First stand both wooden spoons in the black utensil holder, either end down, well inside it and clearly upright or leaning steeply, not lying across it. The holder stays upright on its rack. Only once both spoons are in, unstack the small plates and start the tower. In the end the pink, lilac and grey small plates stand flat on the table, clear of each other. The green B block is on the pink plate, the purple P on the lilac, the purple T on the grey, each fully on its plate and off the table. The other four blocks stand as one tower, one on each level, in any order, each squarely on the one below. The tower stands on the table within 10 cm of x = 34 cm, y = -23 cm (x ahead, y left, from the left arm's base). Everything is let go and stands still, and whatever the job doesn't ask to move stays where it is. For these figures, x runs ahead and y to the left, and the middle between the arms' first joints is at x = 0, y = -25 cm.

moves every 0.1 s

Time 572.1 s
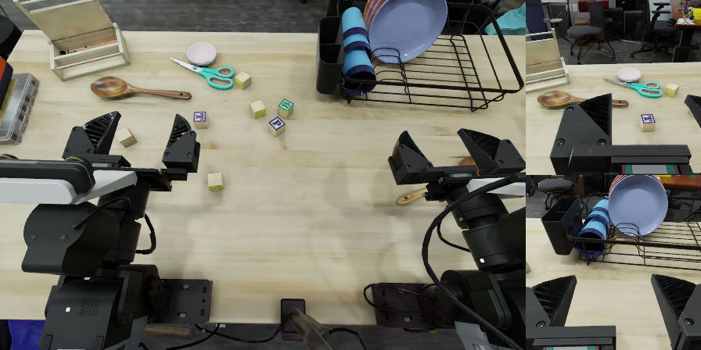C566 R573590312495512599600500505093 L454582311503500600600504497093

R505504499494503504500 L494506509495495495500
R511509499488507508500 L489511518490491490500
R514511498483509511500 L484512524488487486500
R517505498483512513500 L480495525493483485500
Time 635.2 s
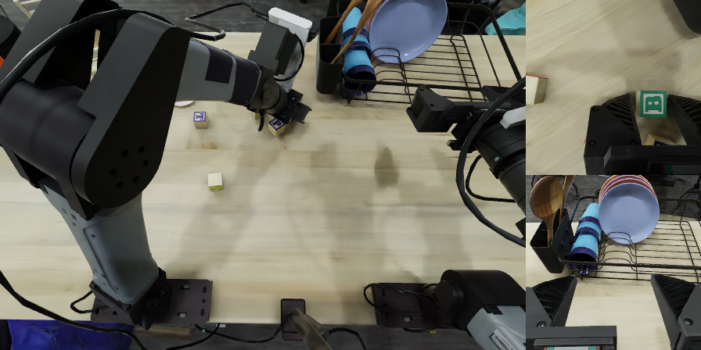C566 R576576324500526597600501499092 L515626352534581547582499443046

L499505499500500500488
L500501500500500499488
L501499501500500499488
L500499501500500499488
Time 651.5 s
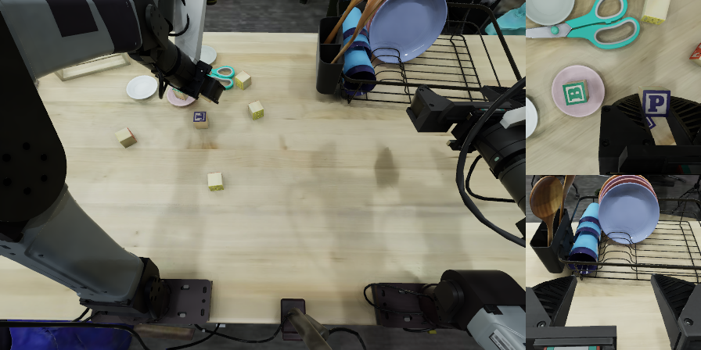C566 R576576324500526597600501499092 L468613353524589538585499447028

L472493514501495498500
L472494513501495498500
L471494514501495498500
L465493517501494498500
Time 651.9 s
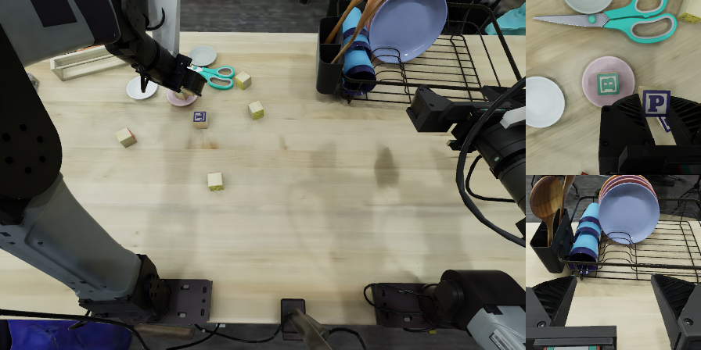C566 R576576324500526597600501499092 L457613357521589540589499455028

L471494513501496499500
L470494513501496499500
L471495513501496499500
L464494516501494499500
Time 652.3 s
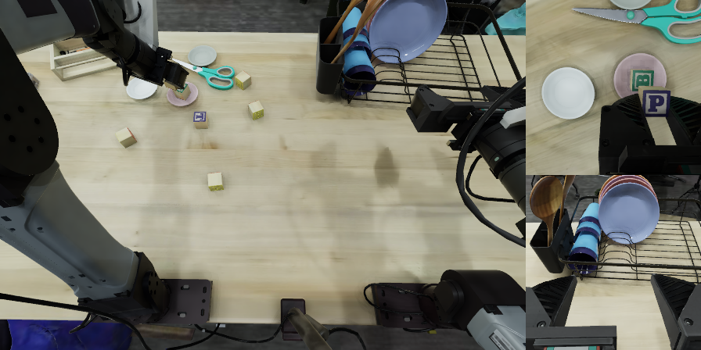C566 R576576324500526597600501499092 L447613361518589542592500462028

L471495513501495499500
L470499512501494498500
L472502512500494498500
L470504514500494498500
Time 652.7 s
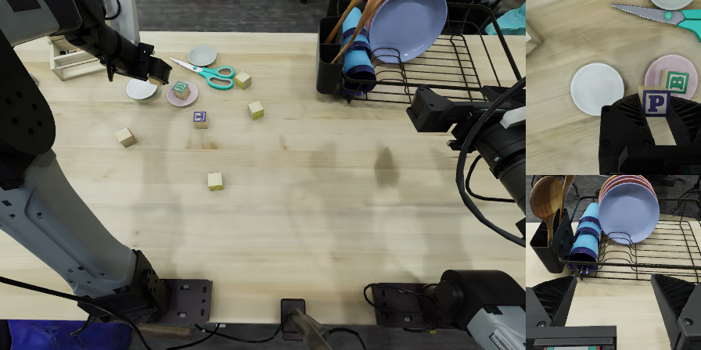C566 R576576324500526597600501499092 L438613364515589543595500468028

L471503513501494498500
L476503510501494499500
L482502509502495499500
L486501510502496499500
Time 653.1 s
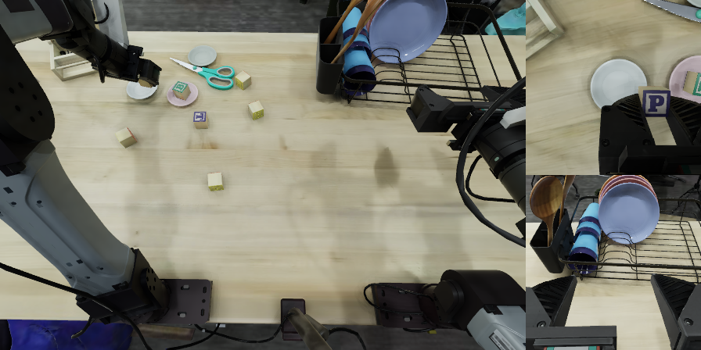C566 R576576324500526597600501499092 L430617366512590542597498475028

L486500511503496499500
L485499512503496500500
L486497512504497500500
L486497512504497501500
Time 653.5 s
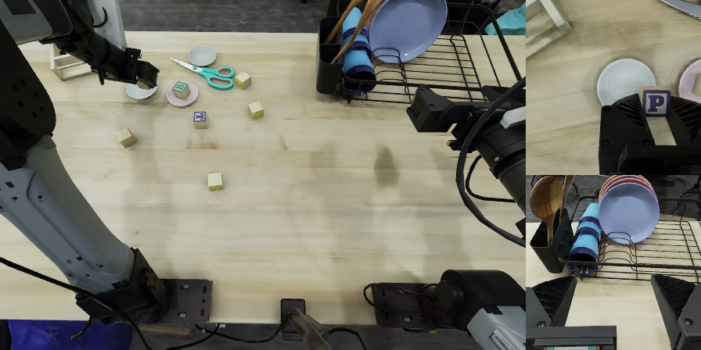C566 R576576324500526597600501499092 L427620367512590542598498478028

L488496511504497501500
L488496510503497501500
L488496510503498500500
L489496510503498500500
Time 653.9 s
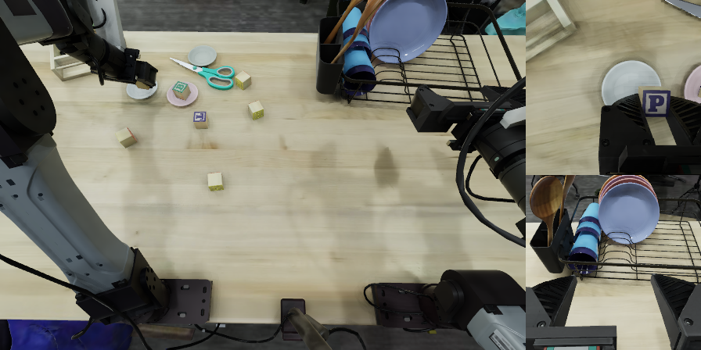C566 R576576324500526597600501499092 L426620368511590543598498479028

L491495508503498500500
L493494508503499500500
L494493508503499501500
L494493508503500501500
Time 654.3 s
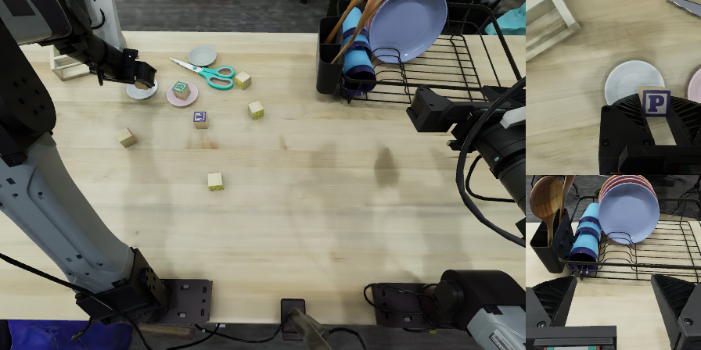C566 R576576324500526597600501499092 L425621368511590543598498480028

L494493507503499501500
L495494506
L496497504
L497498502
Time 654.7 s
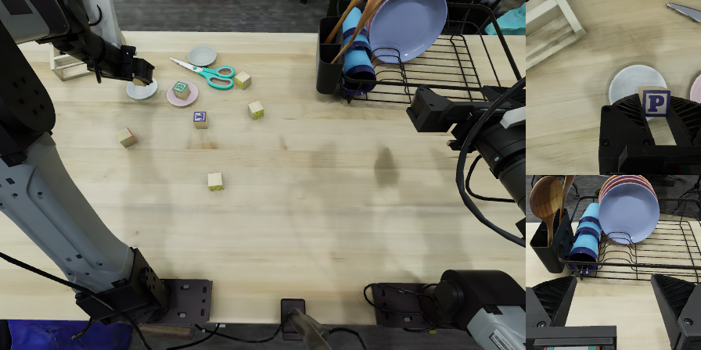C566 R576576324500526597600501499092 L424619370510589545598499481028

L499499501
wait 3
L498506500
L495510500
L494514500
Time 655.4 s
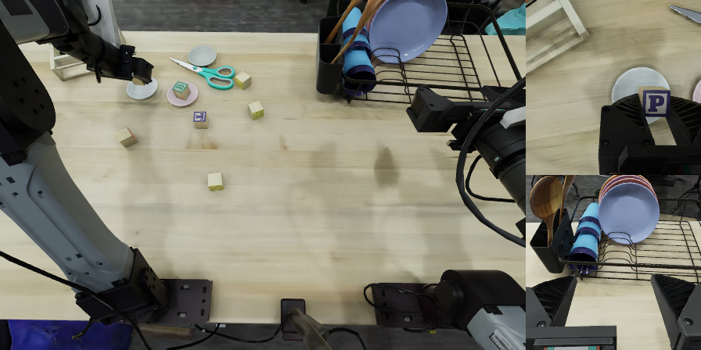C566 R576576324500526597600501499092 L423620371510588546598499481028

L495516499
L498515499
L501513498
L502513496
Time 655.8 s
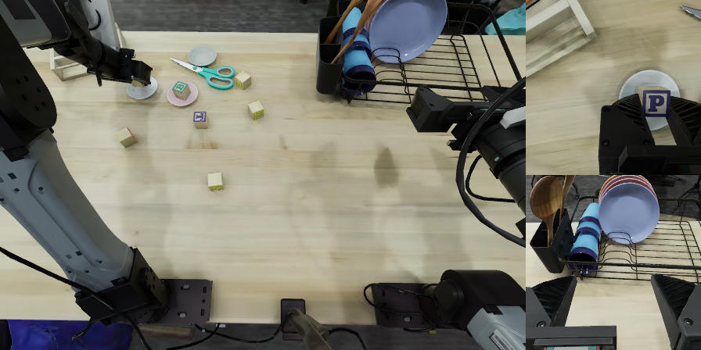C566 R576576324500526597600501499092 L421623372509588547598500482028

L503513494
L503513494
L503513493498502499500
L503512493498502499500
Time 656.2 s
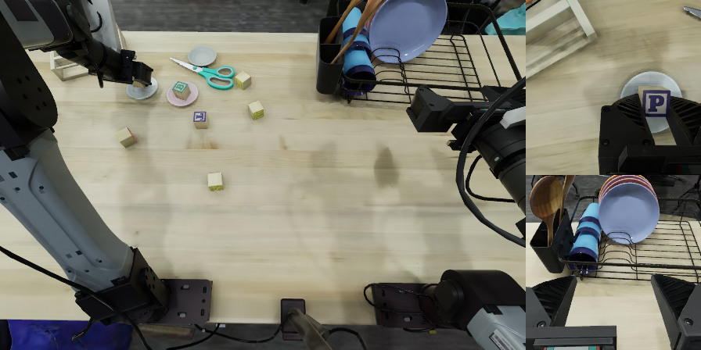C566 R576576324500526597600501499092 L421623372508588547598500482028

L503510493498502499500
L504510493498502499500
L504510493498502499500
L504510492498502499518
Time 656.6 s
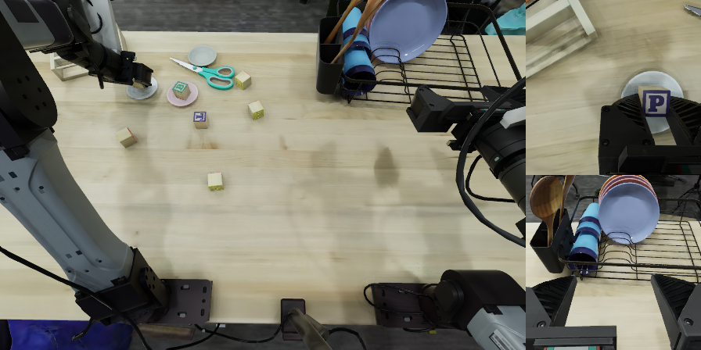C566 R576576324500526597600501499092 L421625372508588547598500482031

L504508493498502499518
L503504496499502499512
L502501499
L502500499
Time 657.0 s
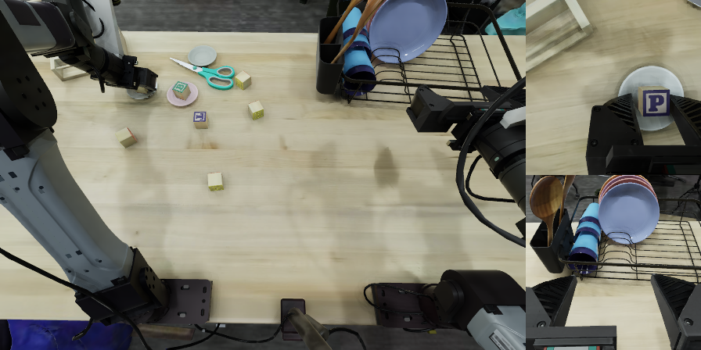C566 R576576324500526597600501499092 L422626370509588546598499481045

L502500499
L502492499
L501482499
L501465499499500500511
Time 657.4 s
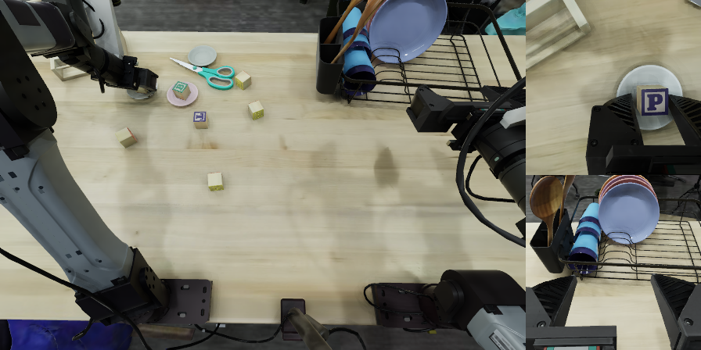C566 R576576324500526597600501499092 L422626370510588545598499480045

L501447500500500500511
L505439500502499501510
L510440494503498501500
L523452483502496501500
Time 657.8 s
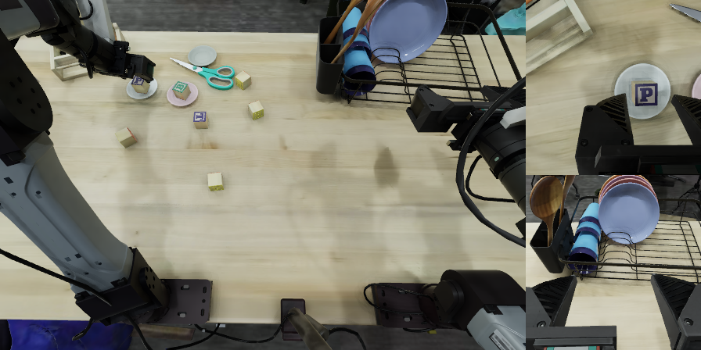C566 R576576324500526597600501499092 L422617370511589544598498481059

L532464477501493501500
L531477478500494501500
L530484479500492501500
L526485481502490502500
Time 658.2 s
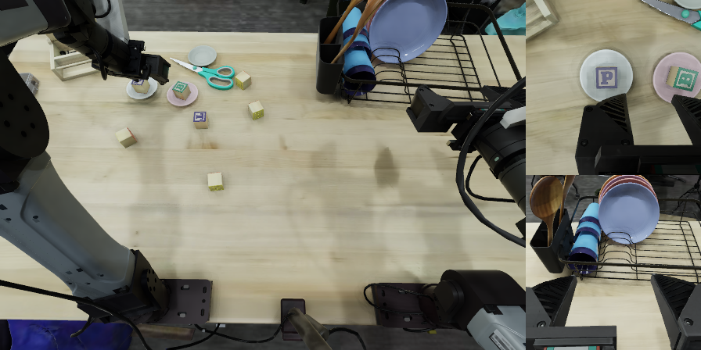C566 R576576324500526597600501499092 L435613362511590542598496483059

L527484478503489502500
L529480480505489503500
L531477483506489503500
L530479484506488503500
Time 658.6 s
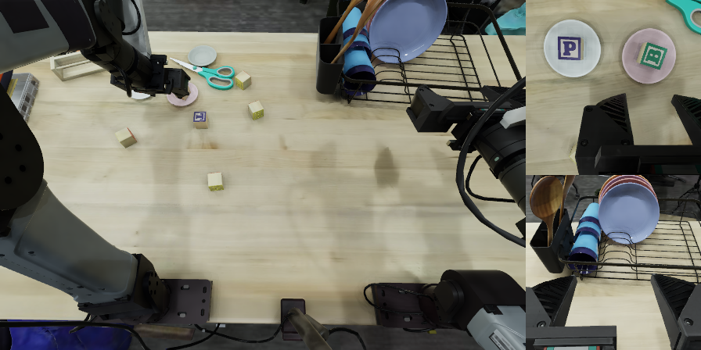C566 R576576324500526597600501499092 L445613353509591541599496488059

L528485483506487503500
L524490484505487503500
L519492486505488503500
L513491491506489503500
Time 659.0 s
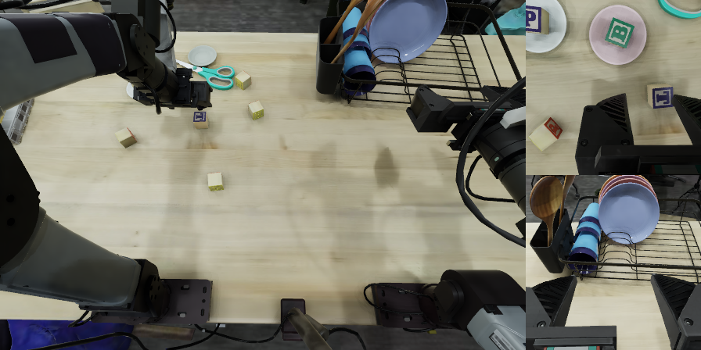C566 R576576324500526597600501499092 L457614345505591541600496495059

L504487498506491503500
L502487500506492502500
L502488502507493502500
L503490499506493502500
